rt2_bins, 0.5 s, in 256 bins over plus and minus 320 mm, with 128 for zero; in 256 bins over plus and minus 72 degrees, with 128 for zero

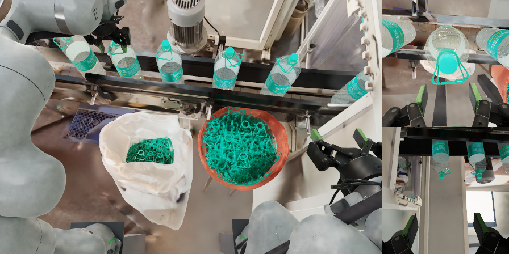R 239 -361 531, 83 -3 -56, 2 100 -2, 88. L 618 204 333, 5 -2 -100, -4 -100 1, 68. Camera 50 -33 1084, 35 -2 -94, -2 -100 1

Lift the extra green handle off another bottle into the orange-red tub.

0 128 128 128 128 128 128 0 128 128 123 128 128 128 58
